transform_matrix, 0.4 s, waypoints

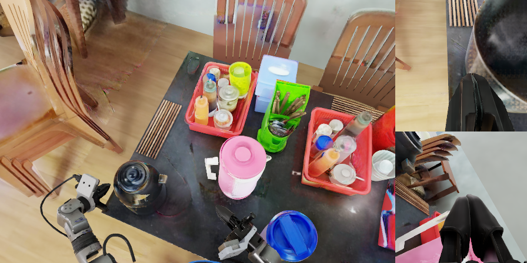R 225 -29 279, 67 74 10, 26 -36 90, 0. L 321 323 126, 69 -40 -60, -44 -89 9, 0. Camera 59 16 1079, 44 2 -90, 3 -100 -1
right matrix: -0.700 0.258 0.666 0.225 0.571 -0.357 0.739 -0.029 0.428 0.898 0.102 0.279; gripper: 0.000
left matrix: 0.575 -0.437 0.692 0.321 -0.201 -0.895 -0.399 0.323 0.793 0.091 -0.602 0.126; gripper: 0.000

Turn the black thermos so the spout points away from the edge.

right matrix: -0.729 0.306 0.612 0.237 0.539 -0.294 0.789 0.025 0.422 0.905 0.049 0.249
left matrix: 0.559 -0.439 0.703 0.333 -0.197 -0.895 -0.401 0.326 0.805 0.085 -0.587 0.131
